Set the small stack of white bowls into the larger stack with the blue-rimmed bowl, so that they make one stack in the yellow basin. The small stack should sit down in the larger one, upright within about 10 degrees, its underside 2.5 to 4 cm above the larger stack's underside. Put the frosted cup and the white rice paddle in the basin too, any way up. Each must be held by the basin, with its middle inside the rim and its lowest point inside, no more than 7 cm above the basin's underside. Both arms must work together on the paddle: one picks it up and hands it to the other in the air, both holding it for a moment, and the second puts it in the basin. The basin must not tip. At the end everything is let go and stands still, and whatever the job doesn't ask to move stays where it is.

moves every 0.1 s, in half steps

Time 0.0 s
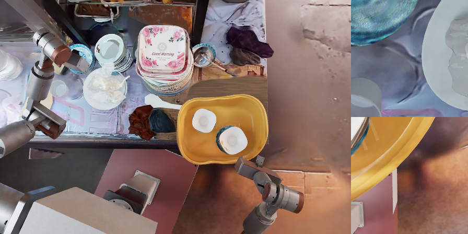C583 R581791238509596526592502461085e570776166 L398789337502600497592497462084e367764285

R492498521500492502500e502496518
R471488569501472510500e509486563
R452472618502452516500e516470609
R442454637504442516500e520454633
R441446623505444514500e517448621
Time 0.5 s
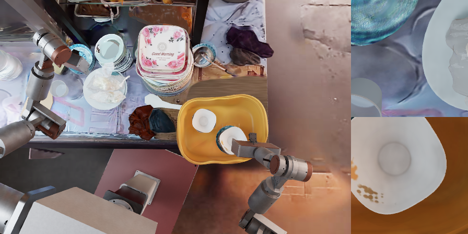C583 R572784262489596526599512496085e573770185 L398789337502600497592497461084e367764285

R460456581503464510500e511460581
R483482530500488504500e503484532
R496496504
hold
hold
R498502498
R496500498
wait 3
R496506502500498502500e498500500
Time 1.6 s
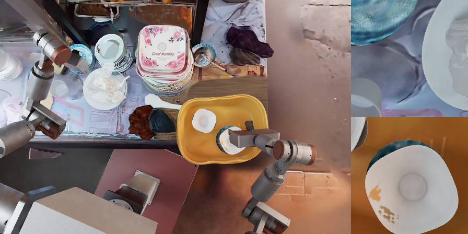C583 R568780270483595526599516507085e574765195 L398789337502600497592497462084e367764285

R488514517499492506500e495496511
R476526535495484513500e490492523
R465538546494480521500e487488532
R455542551495478525500e484486536
R447544552495478525500e482482540
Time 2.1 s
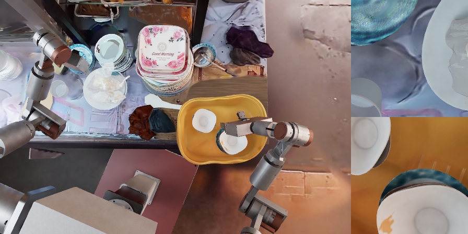C583 R560789280464592517592532522085e571763201 L398789337502600497592497462084e367764285

R447542548495480525500e484482538
R450538539496482523500e485482534
R459530528498488516500e487488526
R473518515497492510500e492492515
R488506505e497496506
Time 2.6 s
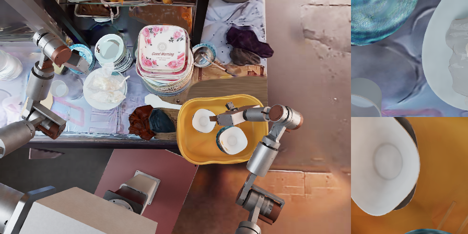C583 R550797287448585509583547532085e568760207 L398789337502600497592497462084e367764285

hold
hold
hold
hold
R500512498500500500472
R500522498500500500472
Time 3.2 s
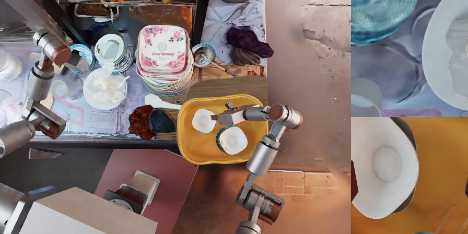C583 R549798288448585510582547532062e567760207 L398789337502600497592497462084e367764285

R500524498500500500469
R498526498500500500479
R492524501500500500494
R488524501
R490520501
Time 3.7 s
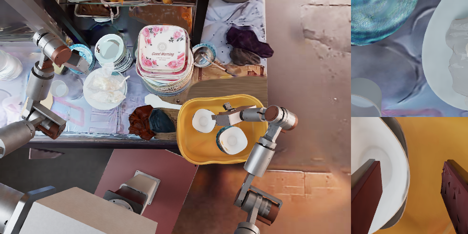C583 R548804288448585510582547533036e566761206 L398789337502600497592497462084e367764285

R492514501
R492514501
R490514501
R494508501500500500465
R500502500500500500464
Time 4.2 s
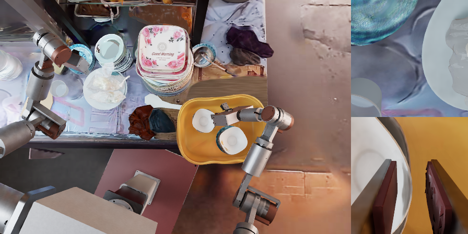C583 R546807288448585510582547533012e565762205 L398789337502600497592497462084e367764285

R502500500500500500484
R500500500500500500495
R500500500500500500495
R500500500500500500495
R500490498
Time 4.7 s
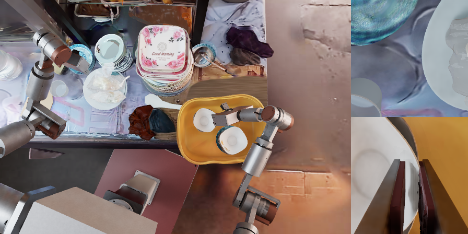C583 R546807288448585510582547533007e565762205 L398789337502600497592497462084e367764285

R500480500500500502495
R500476500
R500476498498500504500
R500476500
R500474502
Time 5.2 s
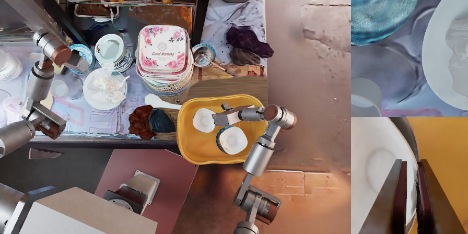C583 R546802287446584509581549533005e565761207 L398789337502600497592497462084e367764285

R500476500498502502497
R500474500
R500474502
R500474502
R500476500
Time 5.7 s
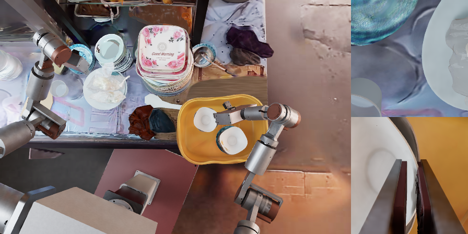C583 R546795288446584508581550531005e566759209 L398789337502600497592497462084e367764285

R498474500
R500474500
R500476500
R498474502
R500474502
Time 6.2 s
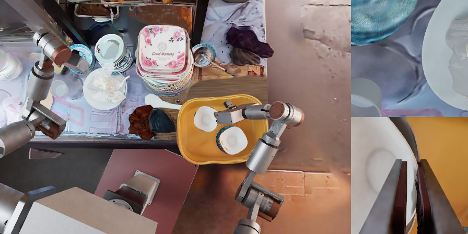C583 R546788288446584508581550531005e567758210 L398789337502600497592497462084e367764285

R500484500
hold
hold
hold
R540502476500506502497e522510478
R626506414500516504497e570528420
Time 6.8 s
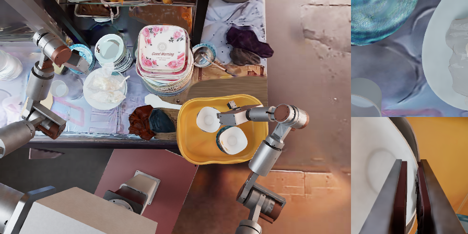C583 R553786283445583511581550529005e570758208 L398789337502600497592497462084e367764285

R683504362500524500497e600534377
R652500373498520496497e583522391
R564500441498508498497e537508448
R513500489
hold
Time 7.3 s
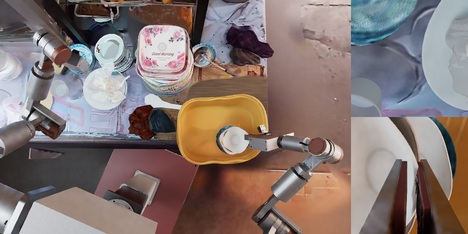C583 R576787264447583516584550520005e583763190 L398789337502600497592497462084e367764285

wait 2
R498510500
R500520500
R500522500
R500524498
R500524498
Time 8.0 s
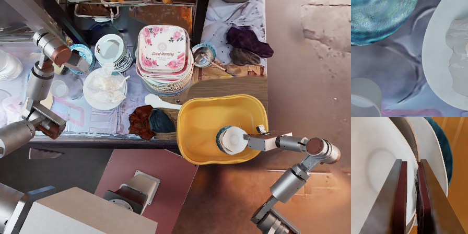C583 R576791264446583516584550520005e583764189 L398789337502600497592497462084e367764285

R500524500
R500520500
R500516500
R500514500
R500514500
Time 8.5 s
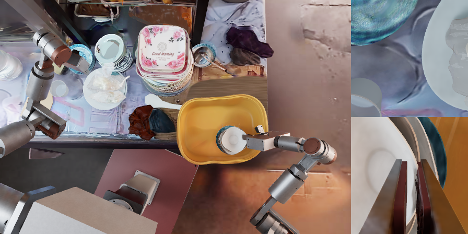C583 R576796265447583516584550520005e582765187 L398789337502600497592497462084e367764285

R498506498500500500514
R496500498500500500505
R496498498500500500506
R496498498500500500505
hold
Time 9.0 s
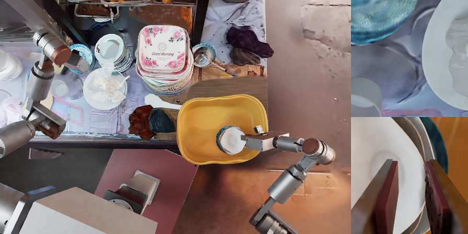C583 R576797264447583516584550520015e582765187 L398789337502600497592497462084e367764285

hold
R506492499500500500505
R512484497500500500505
R512482495500500500506
R512478497500500498505
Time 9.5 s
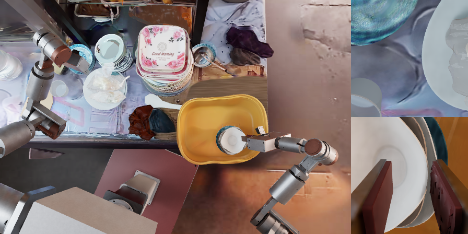C583 R577794263447583516584550520024e583764187 L398789337502600497592497462084e367764285

R508476499500500498515
R506478499500500500514
R504476502500500500520
R502476502500500500516
R500476502502500500520
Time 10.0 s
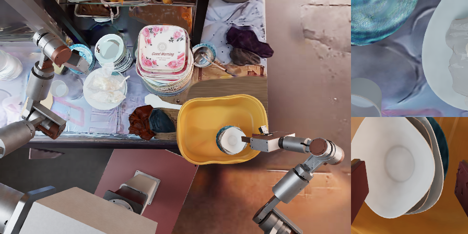C583 R578788263447583516584550520059e585762189 L398789337502600497592497462084e367764285

R500476502502500500516
R500476500500500500520
R500476500500500500516
R500486502500500500505
hold
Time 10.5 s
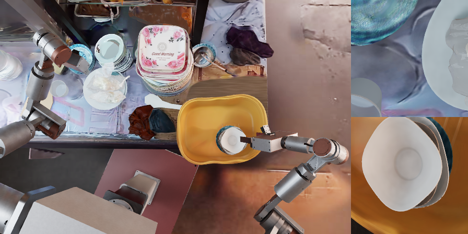C583 R578783264447583516584550520084e585761191 L398789337502600497592497462084e367764285

hold
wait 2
L494502503502506500500e490500501
L481504508504520498500e462502502
L463506514508536495500e428500506
L450506517511550493500e402498504
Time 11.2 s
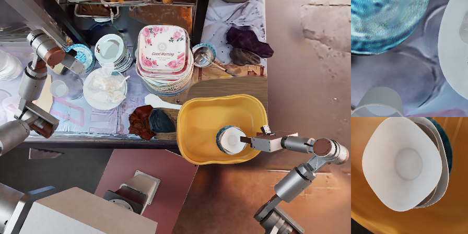C583 R578782264447583516584550520084e585761191 L394790340505600500582496443084e357764285

L441504514512560495500e386490502
L446500504512564495500e381482500
L451496495510562497500e385476498
L459494488508556497500e399472497
L468494485506544497500e421474496
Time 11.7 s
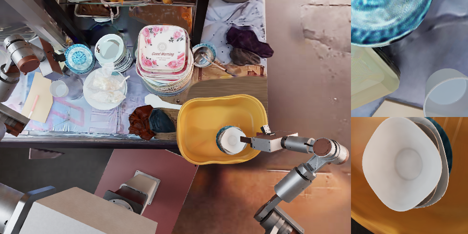C583 R578782264447583516584550520084e585761191 L382789339511599505538500407084e330759285

L479496490504526500500e451482497
L494500497502510500500e484492500
hold
hold
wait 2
L502500496498506500500e496496502
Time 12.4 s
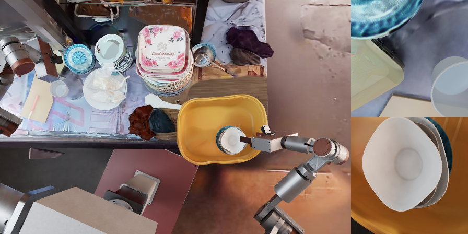C583 R578782264447583516584550520084e585761191 L380789338512599505529501404084e323757285

L503506488498524500500e483488506
L505514473496544500500e465478508
L504518459492556501500e453466511
L498522446490564499500e447460512
L493524436486568497500e443456508
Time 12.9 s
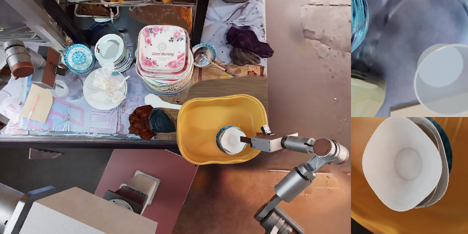C583 R578782264447583516584550520084e585761191 L382793328512599492480495402084e314750287

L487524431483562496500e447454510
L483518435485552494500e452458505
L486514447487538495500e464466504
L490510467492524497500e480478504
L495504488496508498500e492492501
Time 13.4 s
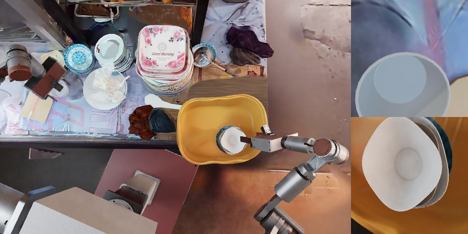C583 R578782264447583516584550520084e585761191 L379797314510597477445486418084e304741289

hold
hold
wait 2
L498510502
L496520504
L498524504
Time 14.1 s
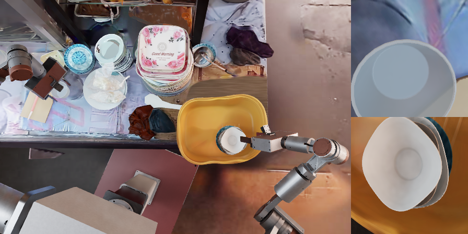C583 R578782264447583516584550520084e585761191 L378800315510597477445486417084e304742288

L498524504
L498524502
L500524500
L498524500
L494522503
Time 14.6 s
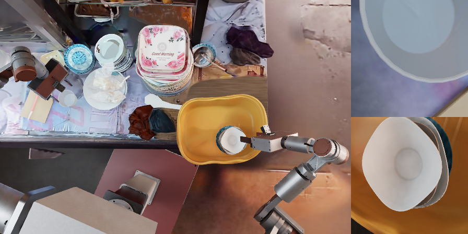C583 R578782264447583516584550520084e585761191 L378806315511597477445486417085e304743286

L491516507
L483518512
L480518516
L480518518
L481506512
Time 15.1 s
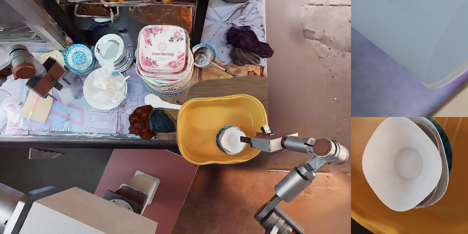C583 R578782264447583516584550520084e585761191 L374809318510597477445486418085e302743286

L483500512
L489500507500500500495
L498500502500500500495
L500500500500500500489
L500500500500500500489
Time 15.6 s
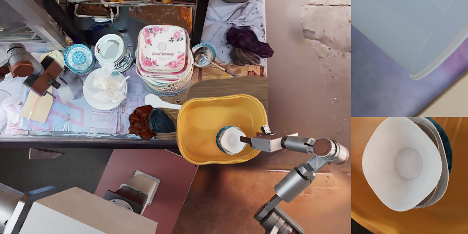C583 R578782264447583516584550520084e585761191 L372809320510597477445486417072e301742285

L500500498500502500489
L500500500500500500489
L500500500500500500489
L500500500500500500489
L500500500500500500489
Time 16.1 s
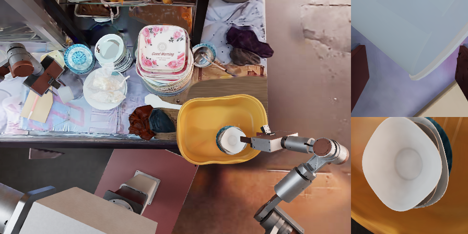C583 R578782264447583516584550520084e585761191 L372809320510597477445486418049e301742285

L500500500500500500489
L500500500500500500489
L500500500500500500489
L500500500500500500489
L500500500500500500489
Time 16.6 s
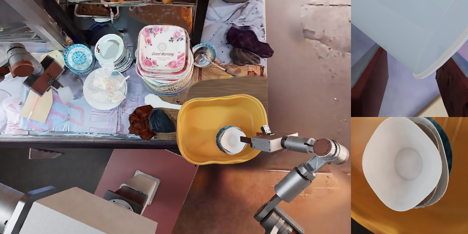C583 R578782264447583516584550520084e585761191 L372809320510597477445486418025e301742285

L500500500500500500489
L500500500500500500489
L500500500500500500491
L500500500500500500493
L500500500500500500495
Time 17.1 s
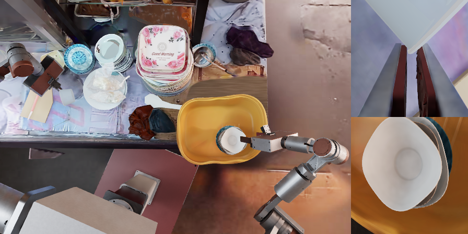C583 R578782264447583516584550520084e585761191 L372809320510597477445486418003e301741285

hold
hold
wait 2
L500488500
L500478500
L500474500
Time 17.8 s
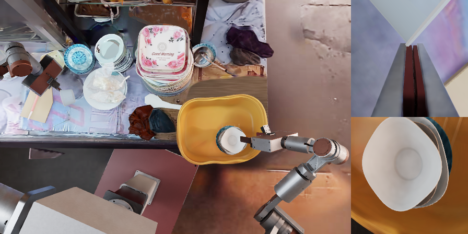C583 R578782264447583516584550520084e585761191 L372806319510597476445486418000e301740286

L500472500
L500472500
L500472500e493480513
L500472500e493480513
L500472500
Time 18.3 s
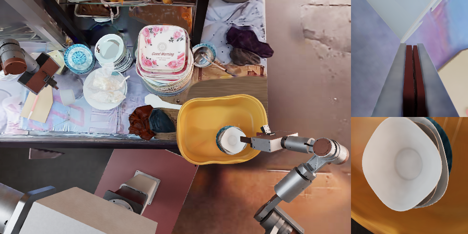C583 R578782264447583516584550520084e585761191 L372799319511597476445486418000e299737288

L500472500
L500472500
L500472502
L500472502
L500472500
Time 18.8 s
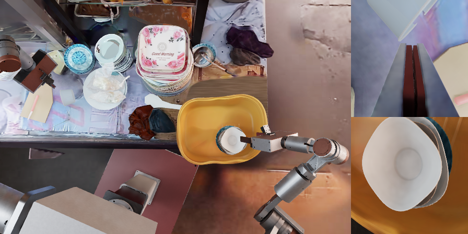C583 R578782264447583516584550520084e585761191 L372791319510597476445486418000e299734290

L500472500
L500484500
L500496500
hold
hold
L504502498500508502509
